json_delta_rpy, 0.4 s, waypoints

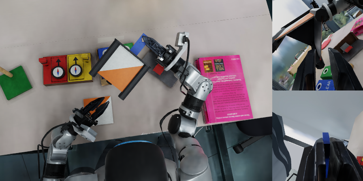R 388 -56 237, 65 71 25, 36 0 -93, 8. L 226 79 171, 53 -82 21, -50 -51 -71, 16. Camera 81 0 921, 22 -2 -97, -10 -100 0

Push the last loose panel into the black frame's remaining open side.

{"right": {"position": {"x": 18.6, "y": -64.2, "z": -7.7}, "rotation": {"roll": 0.4, "pitch": 0.0, "yaw": 0.5}, "grip": 0.00}, "left": {"position": {"x": 0.9, "y": -2.6, "z": -7.2}, "rotation": {"roll": 13.2, "pitch": 13.3, "yaw": 2.1}, "grip": 0.21}}
